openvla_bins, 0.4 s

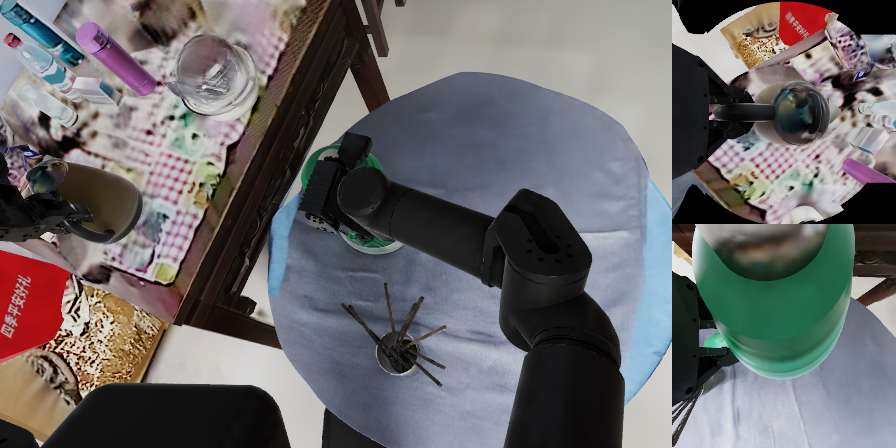R 47 16 954, 22 26 94, 92 27 -29, 26. L -541 -7 1017, 12 6 99, 82 -57 -7, 24. Camera 1062, -31 -34 -89

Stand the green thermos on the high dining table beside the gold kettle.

127 128 128 129 127 127 118 128 129 127 128 128 127 119
